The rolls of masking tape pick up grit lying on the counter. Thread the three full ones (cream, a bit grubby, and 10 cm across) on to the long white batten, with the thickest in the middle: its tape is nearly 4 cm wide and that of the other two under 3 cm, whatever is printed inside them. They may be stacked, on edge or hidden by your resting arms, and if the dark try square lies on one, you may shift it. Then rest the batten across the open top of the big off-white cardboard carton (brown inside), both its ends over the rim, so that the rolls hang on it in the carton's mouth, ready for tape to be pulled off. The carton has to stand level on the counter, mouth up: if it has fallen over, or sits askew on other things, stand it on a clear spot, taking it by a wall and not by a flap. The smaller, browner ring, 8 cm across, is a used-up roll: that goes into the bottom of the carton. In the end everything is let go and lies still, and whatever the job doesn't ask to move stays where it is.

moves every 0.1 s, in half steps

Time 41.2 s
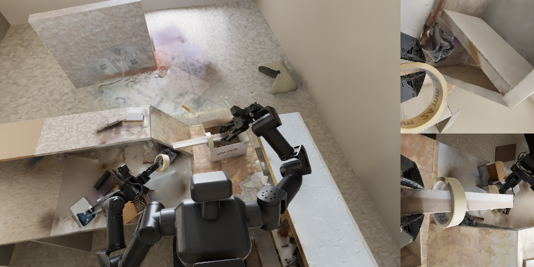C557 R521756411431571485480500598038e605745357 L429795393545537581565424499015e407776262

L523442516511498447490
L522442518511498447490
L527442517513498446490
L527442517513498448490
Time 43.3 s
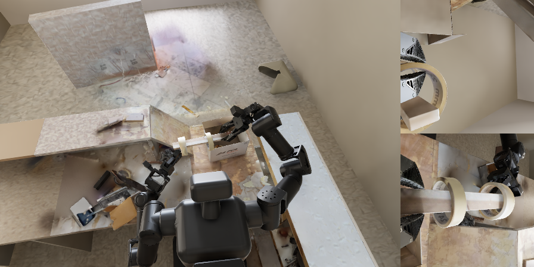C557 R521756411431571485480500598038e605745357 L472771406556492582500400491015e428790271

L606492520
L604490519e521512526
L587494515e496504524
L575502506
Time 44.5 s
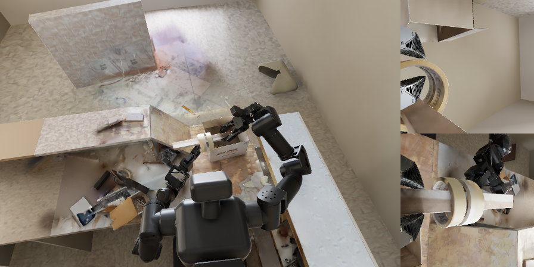C557 R521756411431571485480500598038e605745357 L496771410557492582499400490030e431793277

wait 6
L487502493
L476502488
L447506479498498501500
L428510472493496502500e440470459
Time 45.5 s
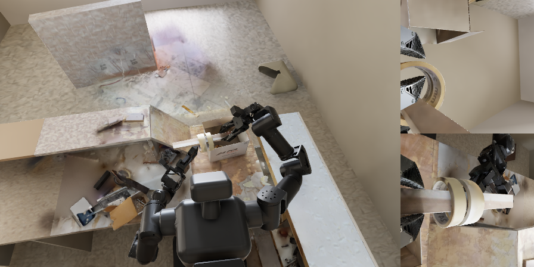C557 R521756411431571485480500598038e605745357 L488772408557493582500400492030e427791274

L406528479482486516500e443466453
L397542485471480526500
L383544488466474529500
L375548490466472531500
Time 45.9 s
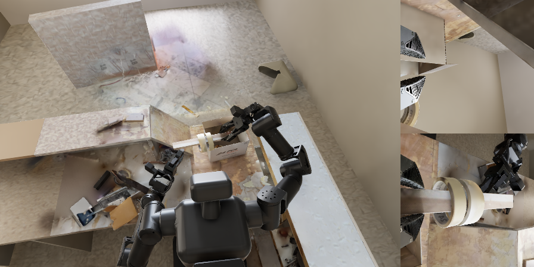C557 R521756411431571485480500598038e605745357 L466782405542522588519403515030e417785267

L377546491466472531500
L377548491463472532500
L377546491463472532500
L376542495465472533500e482502531
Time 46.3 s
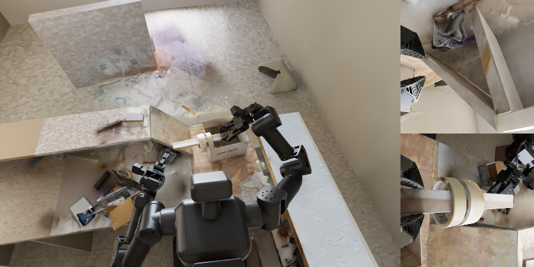C557 R521756411431571485480500598038e605745357 L440794403514554583534419547030e411782268

L377540497467472533500e483506543
L375542499465472533500
L375544499465472533500
L377544499465474533500
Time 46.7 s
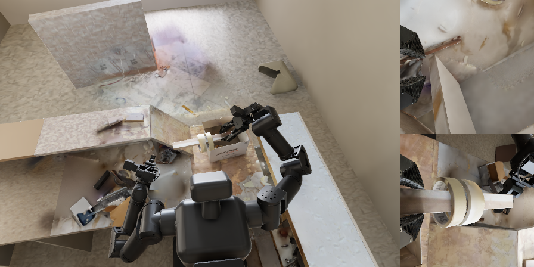C557 R521756411431571485480500598038e605745357 L413804401482574565539445574030e406782279

L379548498464474530500
L377546499463472532500
L377548497463472532500
L379548498463472532500
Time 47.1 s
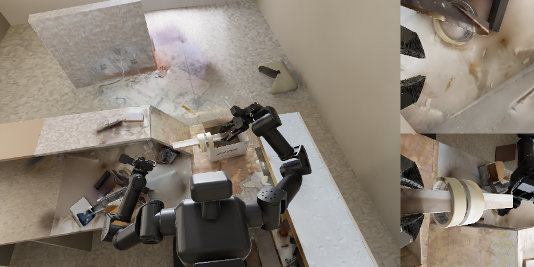C557 R521756411431571485480500598038e605745357 L389815400456581538531474591030e395774293

L386542495465478533500
L374544484464476537500e425344622
L379530481472476532500e462388596
L393516484479478526500e480418573
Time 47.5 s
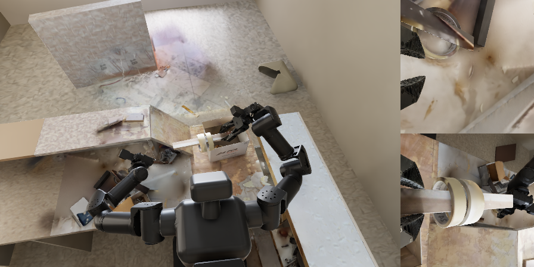C557 R521756411431571485480500598038e605745357 L376823399441579518523495597030e382753310

L422500489488486518500e490450543
L467492500496496509500
L499498504
hold
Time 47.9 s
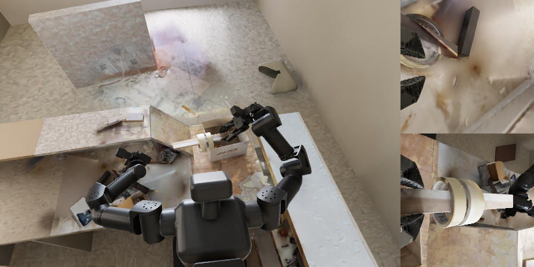C557 R521756411431571485480500598038e605745357 L368822398435575513520500598030e381747315

hold
hold
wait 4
L496510501
L491520502
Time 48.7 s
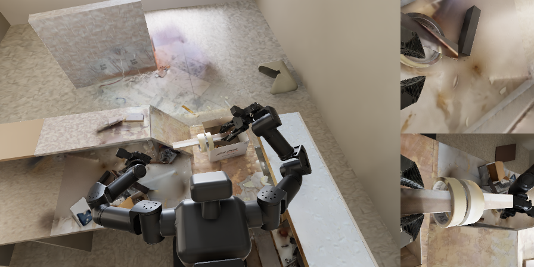C557 R521756411431571485480500598038e605745357 L368823399435575513519500598030e381748316

L487534503
L485546501
L484548500
L485546501
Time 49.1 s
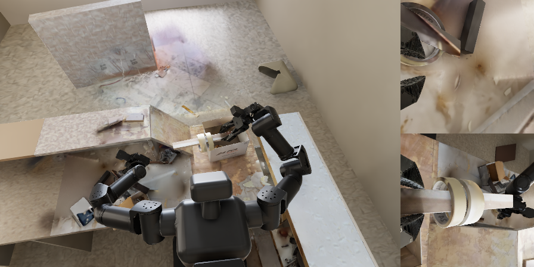C557 R521756411431571485480500598038e605745357 L365831400435575513519499598030e383751317

L490534508
L495526511
L499518514
L499512512
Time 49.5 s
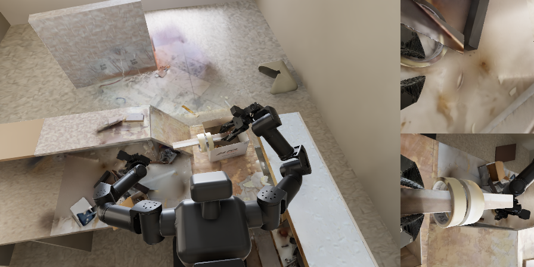C557 R521756411431571485480500598038e605745357 L364836402435575512519500598030e385753319

L500506508e502492511
Le499490506
L497496503
L498496501
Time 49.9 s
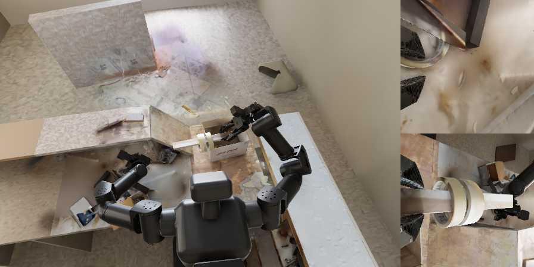C557 R521756411431571485480500598038e605745357 L364837403436575512519500598030e386753320

hold
hold
hold
hold
L500500500502500500471
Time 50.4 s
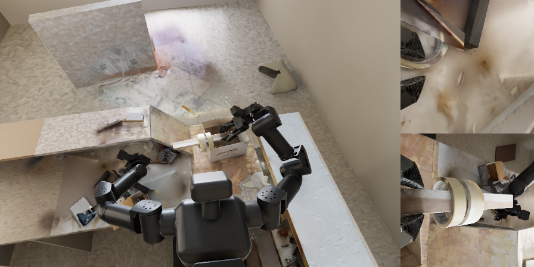C557 R521756411431571485480500598038e605745357 L364836403435575513519500598026e385752320

L502500500500500500471
L500502500500500500479
L500502498500500498487
L500502498500500498487
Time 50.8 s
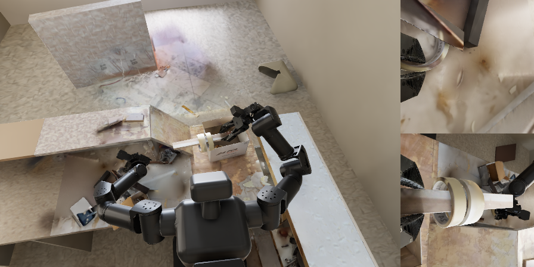C557 R521756411431571485480500598038e605745357 L364836403436575513519499598014e385752320

L500502498500500500487
L513502499500506500490
L522502501500512500490
L543502502498524500490
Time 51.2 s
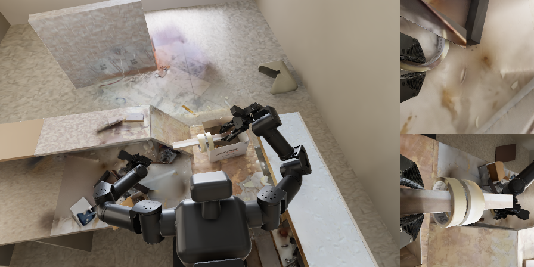C557 R521756411431571485480500598038e605745357 L367836403436575517525499597014e384752319

L557500503498532500490
L562500500500534500490
L562500499500536500490
L569496494500544500490
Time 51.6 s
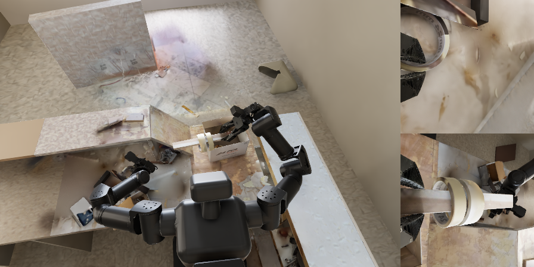C557 R521756411431571485480500598038e605745357 L380836404443575533550499587014e382749315

L576492492500552500490
L573494487498550500490
L565494487498546500490
L546494490500532500490
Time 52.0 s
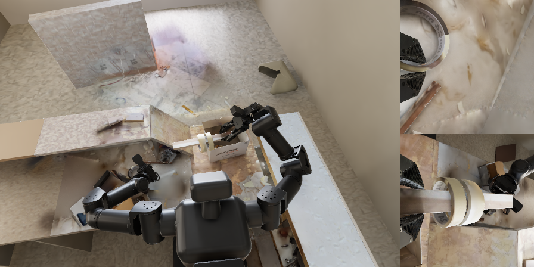C557 R521756411431571485480500598038e605745357 L394835403457575550576500565014e378744309

L526494494500520500490
L513498497500510500490
hold
hold
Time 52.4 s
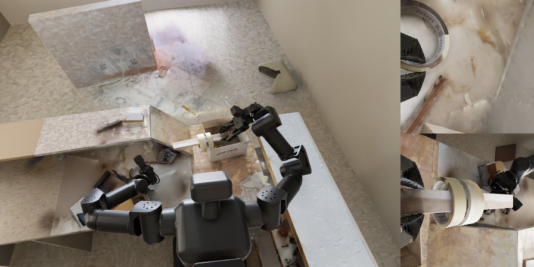C557 R521756411431571485480500598038e605745357 L396834402461575553580500560014e377743307

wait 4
R502500500 L508486502500504500490
R502498500 L514474501500510500490
R504496501 L527446498504520499490
R504492499e519470496 L538426497507528498490
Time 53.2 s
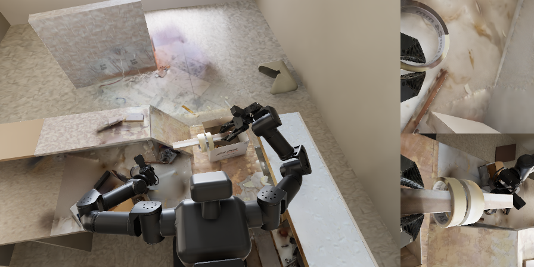C557 R521756410431570485479500598038e606744357 L401828401467575557586499551014e375737303

R508488500e524464495 L545410484522534493490
R515486506 L545402474537536490490
R511482505 L542412453537536490490
R510482500 L544418447536538488490
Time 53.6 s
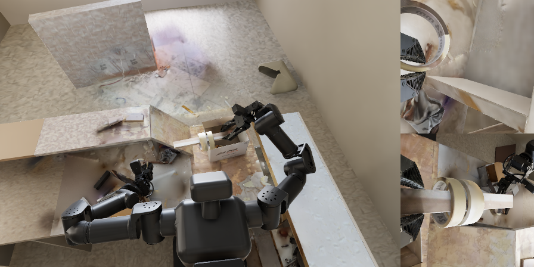C557 R522753411431571485479500598038e609739357 L411806397492557582596482522014e373723288

R514478501e515470497 L543418449538538489490
R516476504e517464496 L541422450538536489490
R519474507 L539430456538536489490
R516472504 L536434463537536490490e502482499
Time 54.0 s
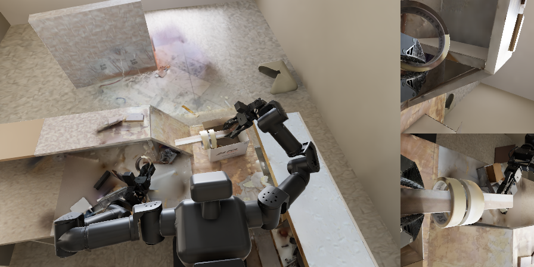C557 R525748411431571485479500598038e611734356 L422787389522528594595472486014e374713279

R514476501 L534442471537536490490e497504512
R512478503 L537446476537538490490
R510482502e511472497 L537452484540538489490
R510484502e514468495 L535452490542538489490
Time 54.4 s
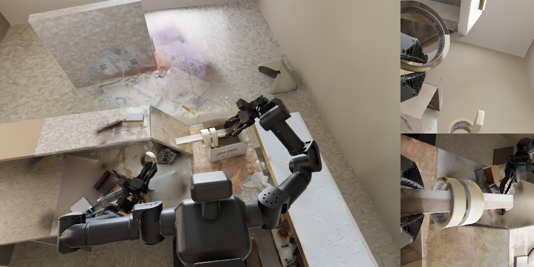C557 R527745411431570485479501598038e612731356 L431773384550497587583474451014e373719283

R513488505 L538454495542538489490
R508488502 L537452501542536489490
R504494501 L539450501542536488490
R504496501 L538450503544538488490
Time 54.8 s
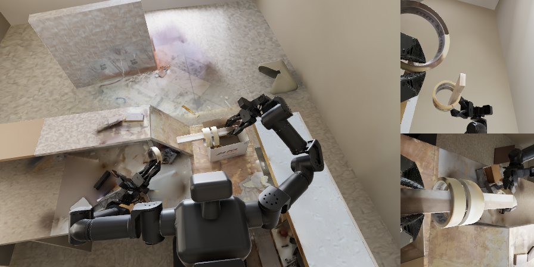C557 R528743411431571486480500598038e613728356 L440763382570468563563486423014e374732292

Re507482496 L540450504544538488490
Re510480494 L540446504544538488490
R506498501 L541446502544538488490
L541444502546536488490
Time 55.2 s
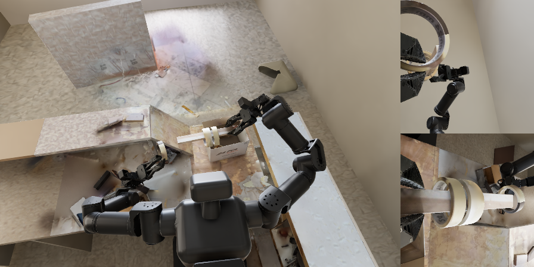C557 R528742411431571485480500598038e614726355 L448753381580446527538509408014e378746305

L549452512542534488490
L552458523540534489490e553568577
L542470522529524493490e548554559
Re505486497 L522480522518512492490
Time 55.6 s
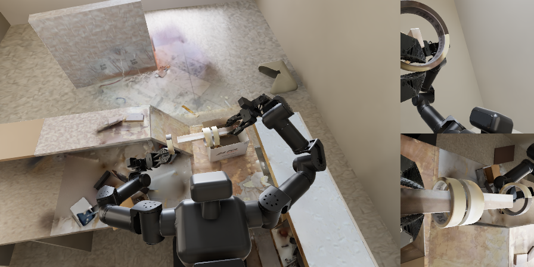C557 R528743411431571485479500598038e614726355 L458746383578438496519530406014e386757317

Re505486497 L509496513507504498490
R503498503 L504496509
L497498503
hold
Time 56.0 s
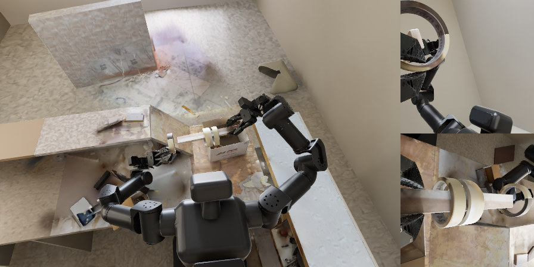C557 R529743411431571486480500598038e615725354 L459745384578438494518531407014e388758319

hold
hold
hold
hold
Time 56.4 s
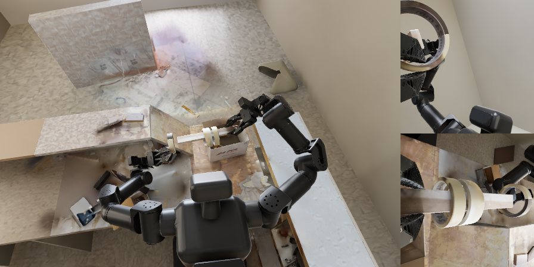C557 R529743411431571485480500598038e615725354 L459745384578438494518531407014e388758320

hold
L513502499499502498490
L525504498495502497490
L555504503494504499490
L577502506
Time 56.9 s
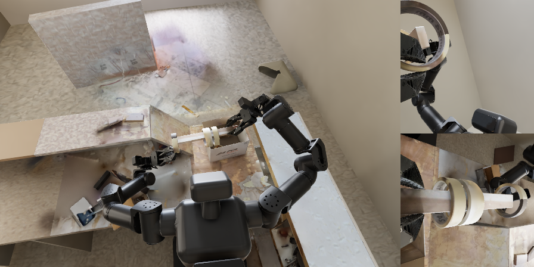C557 R528743411431571485480500598038e615724354 L466746385578437496518528406014e391760322

L590498511
L593500516
L595500517e551538529
L593500516e554538525
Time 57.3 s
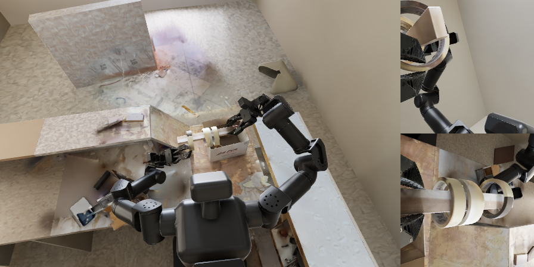C557 R528743411431571485480500598038e615724354 L485746389578437494517529406014e399765328

L568504516
L553510511
L535516507
L524518504
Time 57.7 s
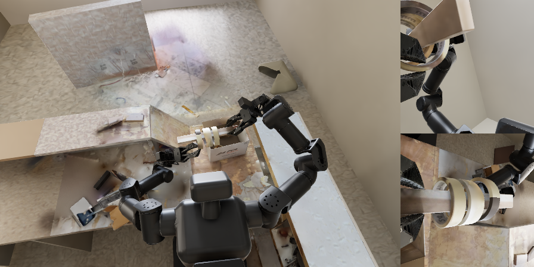C557 R528743411431571485480500598038e615724354 L495747391577437495517529406014e406769332

L512512501498500500516
L507506498498500500516
L503504497500500500514
L501502496500502500506
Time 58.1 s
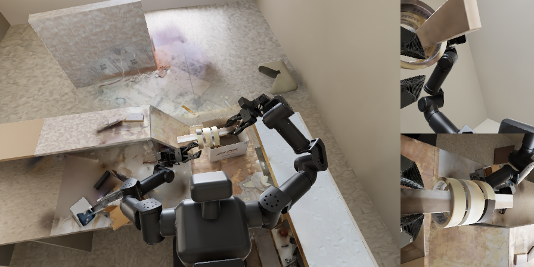C557 R528743411431571485480500598038e615724354 L496748391577437495517528406028e407770332

L501502496
hold
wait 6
L490500498
L478500497
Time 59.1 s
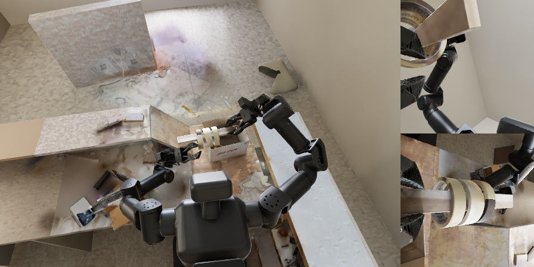C557 R528743411431571485480500598038e615724354 L495749391577437494516528405028e406770331

L450500492
L427500486
L419500485
L420500483
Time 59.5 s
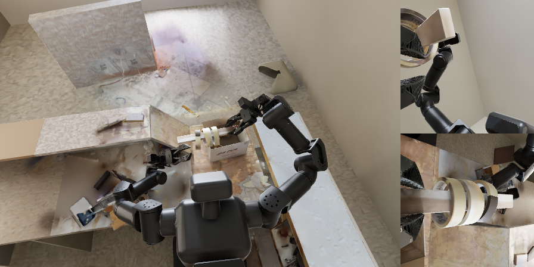C557 R528743411431571485480500598038e615724354 L481749388577437494516528405028e399767326

R506508508 L443500488e475496465
R515514516e505492495 L465500493e488502474
R533534533498506500490e508498492 L483498496
R550544549498510500490 L492498500
